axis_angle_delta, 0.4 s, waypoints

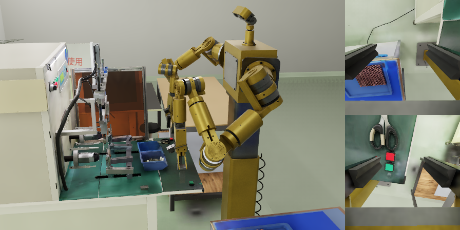R 307 -303 53, 7 1 -100, 20 -98 0, 81. L 342 474 172, -3 -1 -100, -2 -100 1, 91. Camera 513 1776 917, -10 -93 -34, -99 10 0

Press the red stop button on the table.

right position: 0.4 1.5 -0.7; rotation: -0.74 -0.66 0.11 2.1; gripper: 0.0
left position: 0.0 0.0 0.0; rotation: 0.43 -0.67 0.60 0.1
